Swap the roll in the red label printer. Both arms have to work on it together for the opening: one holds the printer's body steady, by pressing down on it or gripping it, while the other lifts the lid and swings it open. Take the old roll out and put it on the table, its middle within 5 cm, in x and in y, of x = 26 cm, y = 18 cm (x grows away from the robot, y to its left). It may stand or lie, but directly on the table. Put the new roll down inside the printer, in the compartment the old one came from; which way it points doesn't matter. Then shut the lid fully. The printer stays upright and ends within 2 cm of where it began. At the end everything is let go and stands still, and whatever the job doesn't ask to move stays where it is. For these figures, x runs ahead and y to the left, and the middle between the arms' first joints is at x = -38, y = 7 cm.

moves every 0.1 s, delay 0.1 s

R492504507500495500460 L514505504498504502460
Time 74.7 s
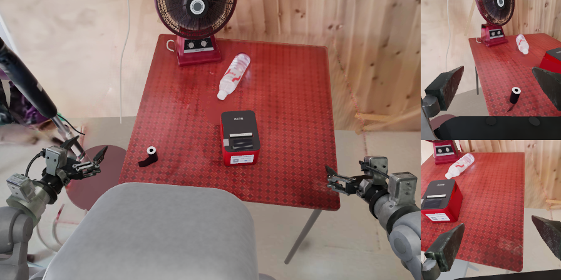C559 R588692351487559580599500516089e623644203 L425691366537526589593497463088e395702215

R484508513501490501460 L528509509497508504460
R482511516501489501460 L533510512496509505460e459481527
R483513516500489501460e513488525 L533511512496509505460e455475530
R482512516501489501460e513488528 L534513510496510505460
R491509509500494501464 L520508506497506502464
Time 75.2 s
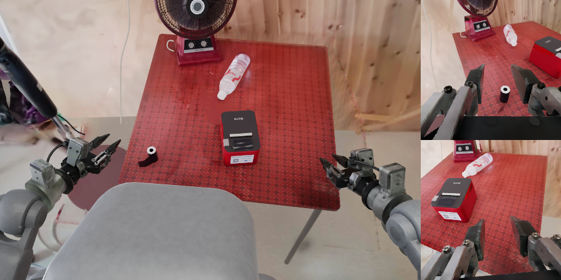C559 R580695358472557578594500534029e627642211 L439696371546534582587501451029e381695226

R490509509500493501480 L520507507497506503480e473478526
R485509514501490501495 L527510510496508504495e464469538
R483512516500489501500 L533513510496509505500
R490508510500493500500 L519508507498505503500
R490508511500493500500 L520507507498506503500e479472533
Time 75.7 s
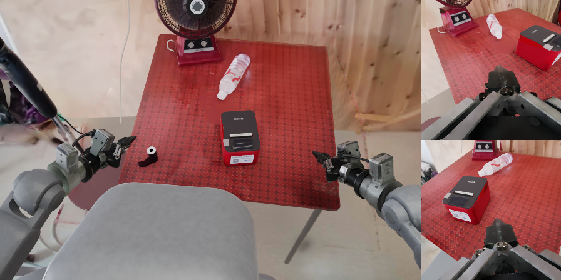C559 R572699364459555572587501549000e632640224 L453701375554542573579503439000e367685245

R485510514501490501500 L527510510496508504500e475463547
R482512517501489501500 L531513511495509506500
R491509510500494501500 L518507507498505504500
R490508510500493501500 L519505508498506503500e498490531
R485509513501490501500 L526510510497508504500e503498541
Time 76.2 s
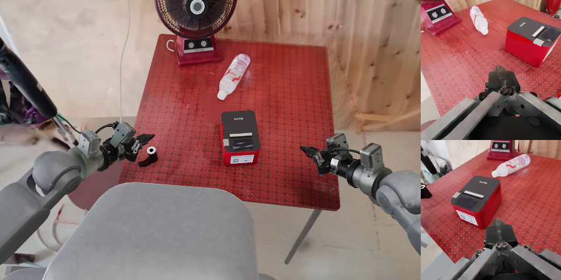C559 R565703369448553566579502561000e634640235 L464705378559549564572504430000e363678262

R482512517501489500500 L530511513496509505500
R490509510500494500500 L520505508498505502500
R490508510500493501500 L520503510498505502500e506496531
R485510513501490501500 L527509511496508505500e505483544
R483513517501489500500 L531511513496509506500
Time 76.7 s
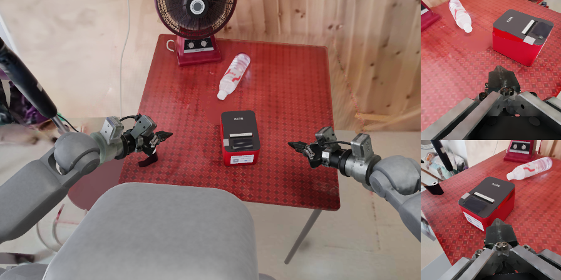C559 R556707376435551557567501575000e634640250 L479710383564558551560504420000e366678281

R490509510500494500500 L518506509498505503500
R490509509500493500500 L518508508498505503500
R484512510501490501500 L526513509497508504500e513484538
R482515514501489501500 L532514511496510505500
R490511508500493500500e494496526 L516508510497505504500
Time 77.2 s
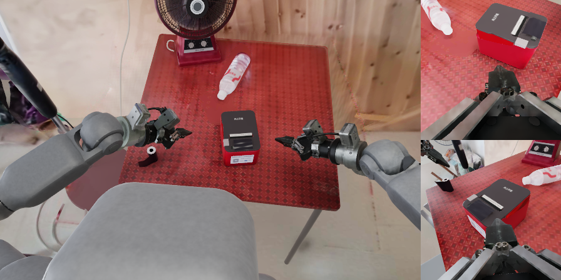C559 R549711381427549547555501584000e633641263 L491715386566564540550503413000e371672299

R491510508500494500500e494495525 L513510509498504503500
R489509508501492500500 L516516508497506504500
R488510508501493500500 L519516507497506503500e516486527
R491510506500494500500 L512512509498505503500e513483522
R493509504500495500500 L507509507498503503500
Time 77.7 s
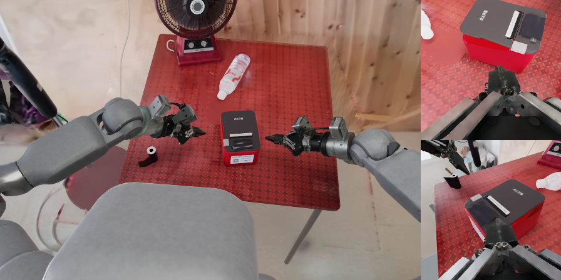C559 R542716384421548537542501591000e629641277 L500721390566570529539501408000e379666313

R494506504500497500500 L507508505499502502500
R495506502500497501500 L506507503499503501500
R495505502500497501500e495496512 L506507503499503501500e506482512
R497505502500498500500e495495511 L504505505e505478512
R497503502501498499500 L502505504500501502500
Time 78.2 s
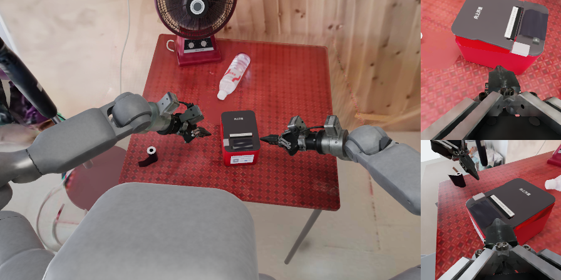C559 R540719385418548533538501593000e627642282 L504725391566571525536500407000e383662318

R497502503501498500500 L503506502499502502500
R496502502500497500500 L505505502
R498503501 L502503503e505485508
L501501502e502485506
L498501502
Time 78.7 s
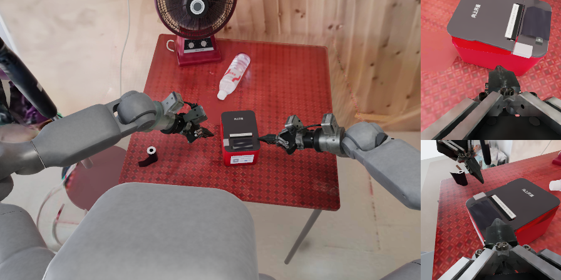C559 R538720386418548530534500594000e625641285 L505727392565572523534499406000e385658322

hold
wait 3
R499505500 L503502501
R498510499 L505505500
R498512499 L507509499
R500511499 L507512499e507492508
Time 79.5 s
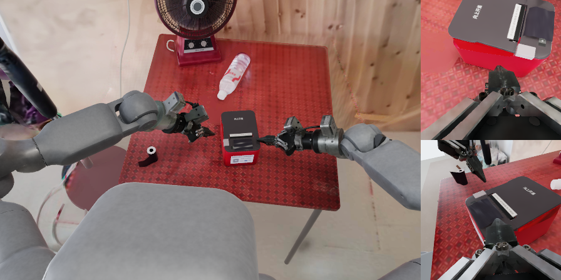C559 R538722386417547530534500594000e625642286 L507728393565572523534500406000e386656323

R501508500 L507513499e508489509
R501506501 L505512500
R500505501e497494505 L506508500
R501505500e497493506 L506505500
R502505500 L506504500e507492506
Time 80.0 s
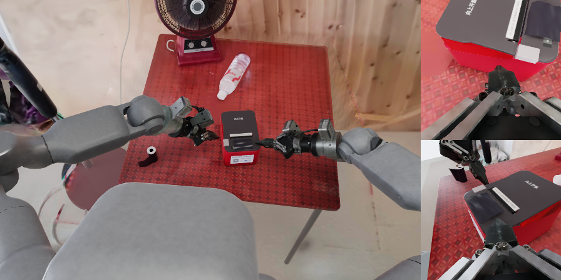C559 R537725385417547530534501594000e624643288 L510732392565573523534500406000e389654326

R502504502 L506503500e507489507
R502506502 L505501501
R502507500 L507500501
R502507499 L507499501
R502507499 L506498501
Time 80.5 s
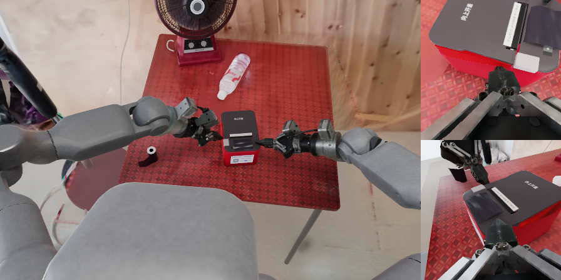C559 R537725386417547530534500594000e623642289 L514733393565573523534500406000e392652329

R502507499 L504493503e505486505
R502507499e498495504 L503487503e505481505
R502507499e498494504 L503481506
R502507498 L504479507
R502507498 L505477510
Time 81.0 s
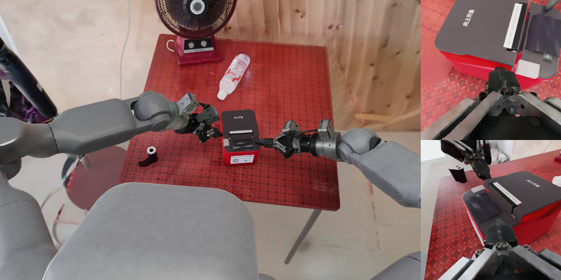C559 R537725386417546530534500594000e623641290 L514729394564574523534500406000e394646331

R502507498 L505476513
R502507498 L504476517e509481506
R502507498 L504478518e510479506
R502507498 L502482520
R502507498 L502486520
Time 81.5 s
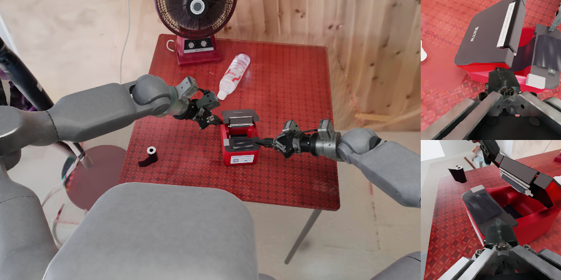C559 R537725386417546530534499594000e623640290 L514721401564574523534499406000e396640332

R502507498 L501489520
R502507498 L501491519
R502507498 L500493517e511490505
R502507498 L500496514e510489505
R503507498 L499498512
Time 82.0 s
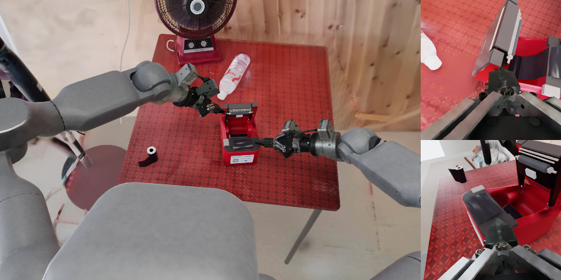C559 R537725386417546530534499594000e623640290 L514718409565573523534499406000e401637335

R503507498 L499499511
R502507498 L502500499498504505500
R502507498 L505501487497507510500
R503507498 L508502481496509513538
R503507498e499496502 L507505480496509514538e533472509
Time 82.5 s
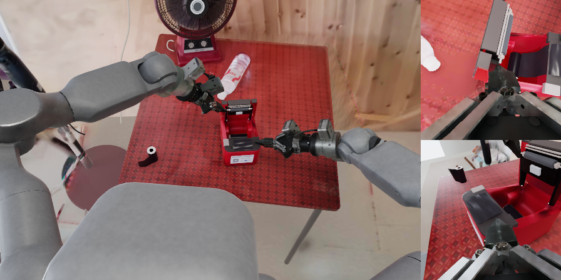C559 R537725386417546530534499594000e623640290 L515718408559579516527499404003e408632337

R502507498e499495502 L504503489498505509531e525475505
R503507498 L501506494498504508512
R503507498 L499511494497505509500
R502507498 L503511493498505508500
R502507498 L501507497499504506500e523488502
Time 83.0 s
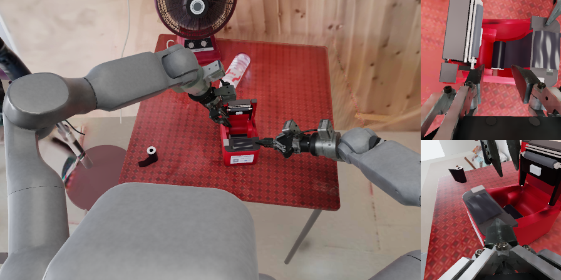C559 R537725386417546530534500594000e622639291 L518722401545589505516497401037e421624341

R503507498 L500507498498503505500e522488502
R503507498 L500506501499503505500
R502507498 L500507501499502505500
R502507498 L501507501499502504500
R503507498 L502508500498503504500
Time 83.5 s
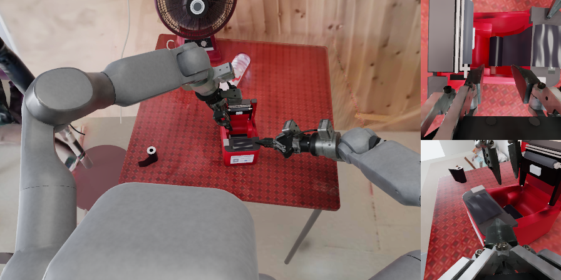C559 R537725386417546530534500594000e622639291 L519725400538593501511496401037e431621342

R503507498 L500506500499501503500
R502507498 L500502500
R502507498 Le503496499
R503507498 Le503497499
R503507498
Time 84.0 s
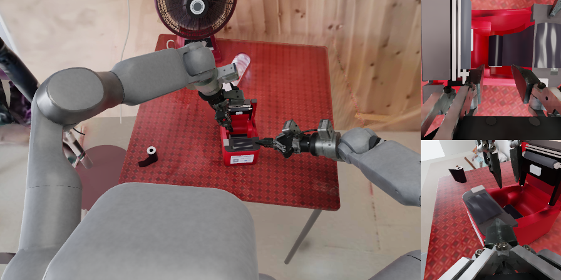C559 R537725386417546530534500594000e622639291 L519727400535594499510496401037e435621342

R502507498
R502507498
R503507498
R503507498
R502507498
R502507498 L503509500
R503507498 L507517500
R503507498 L509523500
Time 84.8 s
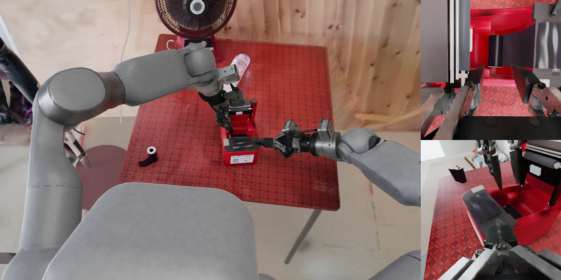C559 R537725386417546530534500594000e622639291 L520729400534594499509496401037e436621342

R502507498 L509523501
R502507498 L508521502
R503507498 L507519502
R503507498 L504511502
R502507498 L503509502
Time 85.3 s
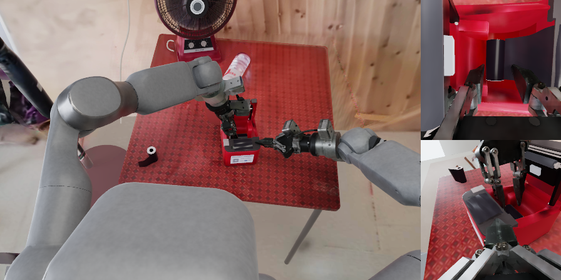C559 R537725386417546530534500594000e622639291 L524739399534594499509495401037e441629344

R502507498 L504509503
R503507498 L504510502
R503507498 L502507502
R502507498 L501506503
R502507498 L502506502
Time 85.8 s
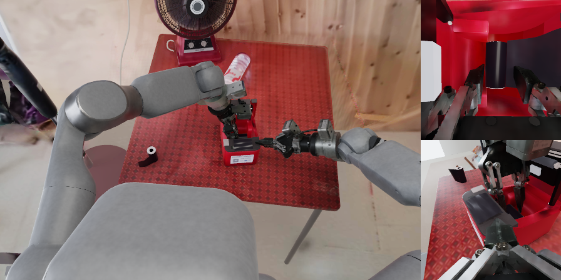C559 R537725386417546530534500594000e622639291 L526743399535594499509495401037e443632344

R503507498 L503507501e501511501
R503507498 L503507502e501511501
R502507498 L503504501
R502507498 L500501503
R503507498 L501499502
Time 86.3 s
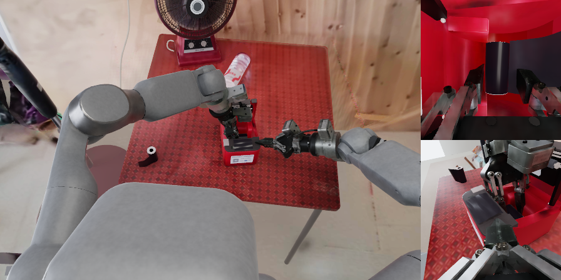C559 R537725386417546530534500594000e622639291 L526747399534594499510495401037e443635345

R503507498 L501499502500501500463
R502507498 L501499501500501500463
R502507498 L501499502500500500473
R503507498 L500500501500500500473
R503507498 L500500500500500500472
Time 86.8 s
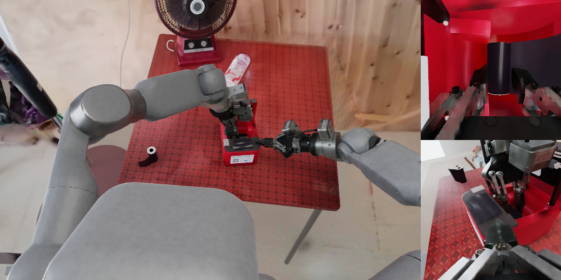C559 R537725386417546530534500594000e622639291 L527746400534594499509495401029e443634344

R502507498
R502507498
R503507498
R503507498
R502507498
R502507498
R503507498
R503507498
R502507498 L500488501
R502507498 L500477501
R503507498 L499459504
R503507498 L498449504
R502507498 L488449504
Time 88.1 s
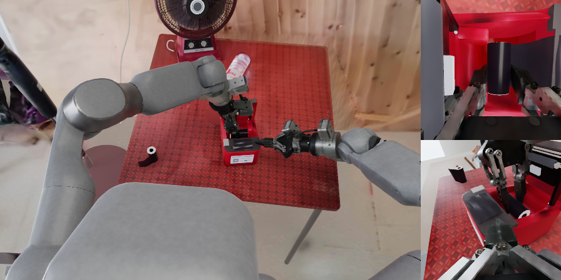C559 R537725386417546530534500594000e622639291 L526736400534594498509495401029e441629344

R502507498 L478455502e473473494
R503507498 L468476500e468484494
R503507498 L467493498
R502507498 L465504495
R502507498 L478503498
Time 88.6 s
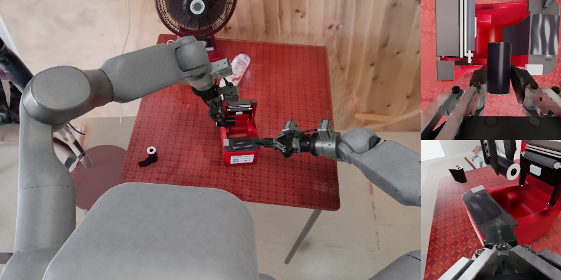C559 R537725386417546530534500594000e622639291 L511723400534594498509495401029e428620341

R503507498 L479505502
R503507498 L473508504
R502507498 L462511506
R502507498 L477507503e491496497
R503507498 L482512505e497500499
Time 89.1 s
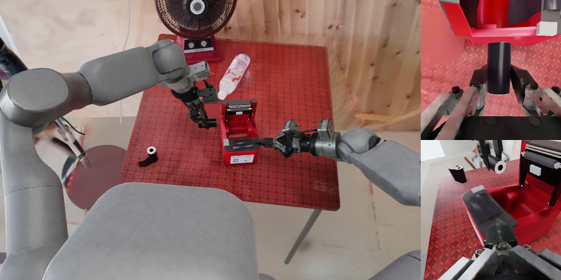C559 R537725386417546530534500594000e622639291 L499726401534594499509495401029e420620339

R503507498 L479516512
R502507498 L471521516
R502507498 L480514511
R503507498 L483515511
R503507498 L483519513
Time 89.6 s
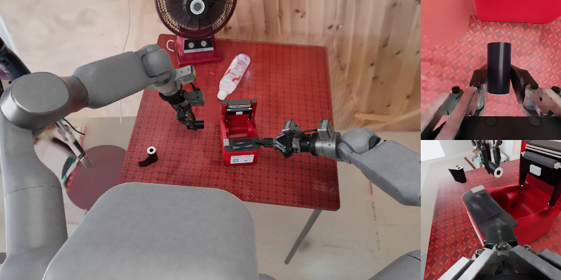C559 R537725386417546530534500594000e622639291 L490734405534594498509495400029e419623340

R502507498 L479523514
R502507498 L487513509
R503507498 L493511507
R503507498 L496514505
R502507498 L495516503
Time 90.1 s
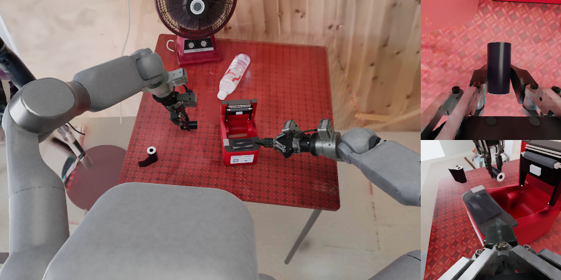C559 R537725386417546530534500594000e622639291 L484742409535594498509495401029e419629341

R502507498 L495512504e497513501
R503507498 L497509504e497511500
R503507498 L500507502
R502507498 L499507502
R502507498 L499507503
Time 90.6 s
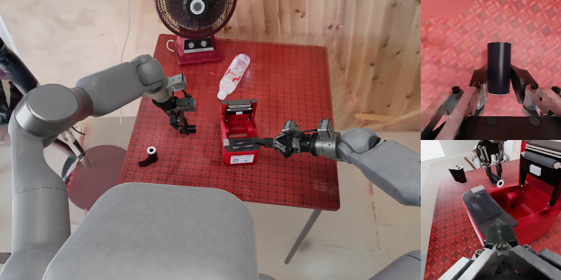C559 R537725386417546530534500594000e622639291 L483748409534594498509495401029e419634342

R503507498 L500507503
R503507498 L501506502
R502507498 L500503502
R502507498 L500501502
R503507498 L500500503
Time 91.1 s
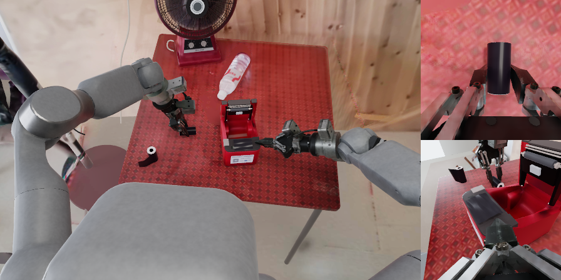C559 R537725386417546530534500594000e622639291 L483750409534594498509495401029e419636342

R503507498 L500500503
R502507498
R502507498
R503507498
R503507498
R502507498 L500500500500500500516
R502507498 L500500500500500500516
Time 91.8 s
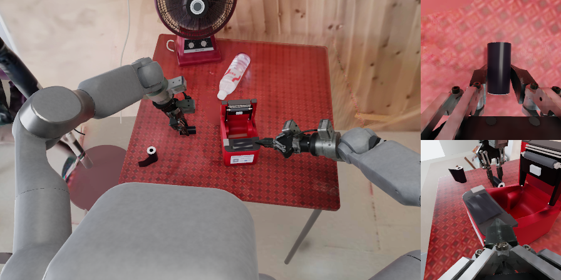C559 R537725386417546530534500594000e622639291 L482750410534594498509495401029e419636342

R503507498 L500500500500500500514
R503507498 L500500500500500500506
R502507498
R502507498
R503507498
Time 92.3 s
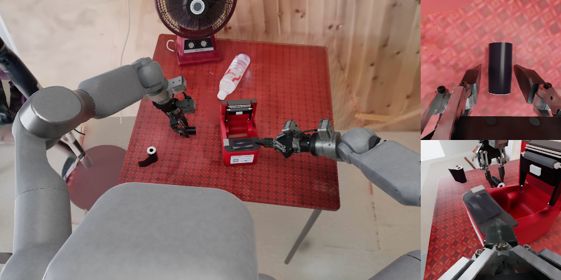C559 R537725386417546530534500594000e622639291 L482750410534594498509495401043e419635341

R503507498
R502507498 L499485500
R502507498 L499471499
R503507498 L488469493501500498506
R503507498 L479476484501500497506
R502507498 L475484479500500497505
R502507498 L477485478500501497500e461491481
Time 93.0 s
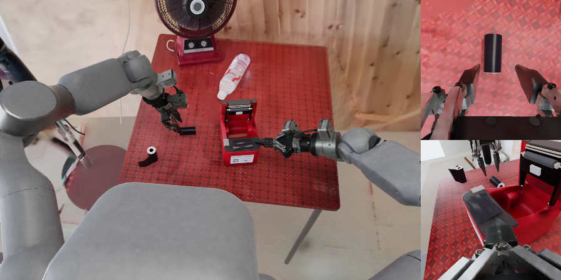C559 R537725386417546530534500594000e622639291 L477740407537593500510496401048e409628337

R503507498 L475486478501501497500e459494479
R503507498 L476486478501500496500
R502507498 L477486477501501496500
R502507498 L475486477500501496500
R503507498 L474487478500501497500
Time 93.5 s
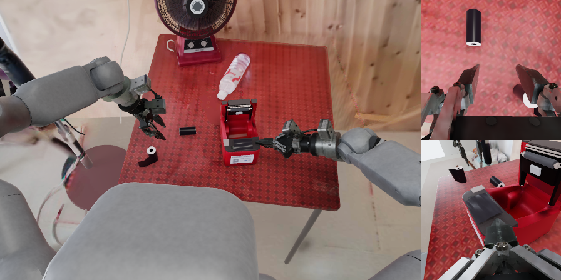C559 R537725386417546530534500594000e622639291 L463733397542591502508498400049e391624327

R503507498 L477489480501501497500
R503507498 L481490482
R502507498 L484492484500500498500
R502507498 L488493488e483504484
R503507498 L490495490500500498500e486505486
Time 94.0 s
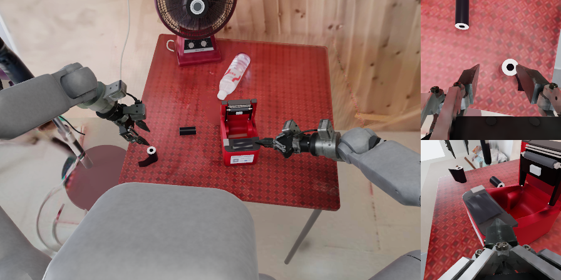C559 R537725386417546530534500594000e622639291 L453728389546589503508499400049e379622316

R503507498 L494495491
R502507498 L496499492
R502507498 L497502493500501498500
R503507498 L497505493
R503507498 L496507492500500498500
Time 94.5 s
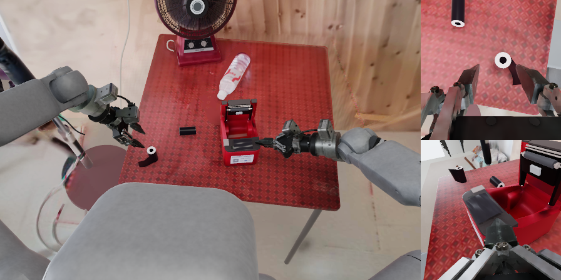C559 R537725386417546530534500594000e622639291 L450727386548587503507500400049e375624311

R502507498 L498506492
R502507498 L498505494
R503507498 L500502496
R503507498 L500501497
R502507498 L499501498
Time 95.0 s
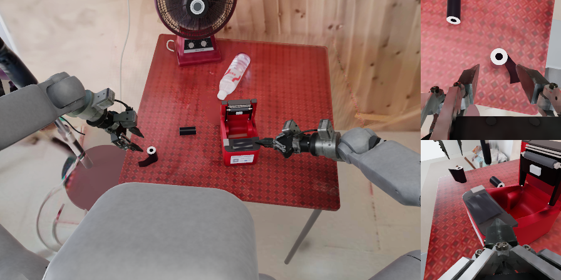C559 R537725386417546530534500594000e622639291 L449729384550587503507500400049e373625310

R502507498 L499501498
R503507498 L499501498
R503507498
R502507498
R502507498
R503507498
R503507498 L504508500
R502507498 L508515500
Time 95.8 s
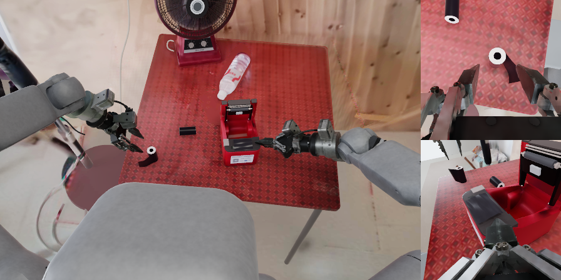C559 R537725386417546530534500594000e622639291 L449730384550587503507500400049e373625310

R502507498 L511519498
R503507498 L510517499
R503507498 L506511500
R502507498 L505508501
R502507498 L506508502
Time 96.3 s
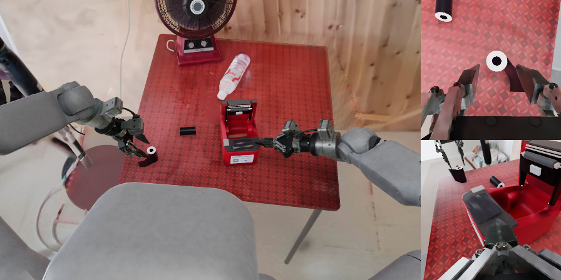C559 R537725386417546530534500594000e622639291 L453737384550587503507499400049e375628313

R503507498 L506509501
R503507498 L504506501e500507502
R502507498 L504505501e500507501
R502507498 L504505501
R503507498 L503506501
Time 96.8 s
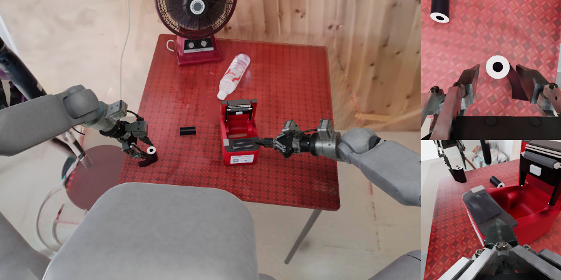C559 R537725386417546530534500594000e622639291 L455741383550587503507499400049e376630315

R503507498 L504506502
R502507498 L504504502
R502507498 L502501501
R503507498 L501500501
R503507498 L501499501500500499460
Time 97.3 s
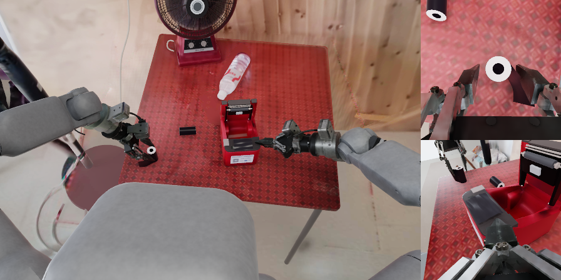C559 R537725386417546530534500594000e622639291 L456743384549587503507499400049e377631316

R502507498 L501499501500500499460
R502507498 L501500501500500500461
R503507498 L501500501500500500473
R503507498 L501500501500500500473
R502507498 L500500500500500500473
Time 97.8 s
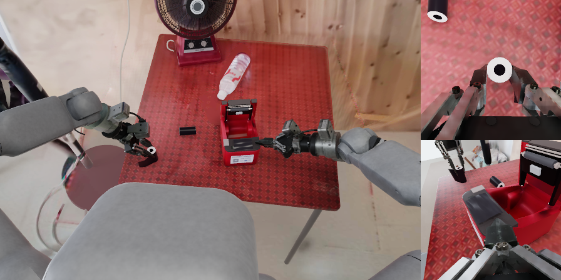C559 R537725386417546530534500594000e622639291 L456742384550587503507499400028e377631316

R502507498
R503507498
R503507498
R502507498
R502507498
R503507498
R503507498
R503507498
R502507498 L501491505
R502507498 L501482511
R503507498 L515475516
R503507498 L527475516
R502507498 L535479511
R502507498 L534483509e512502511
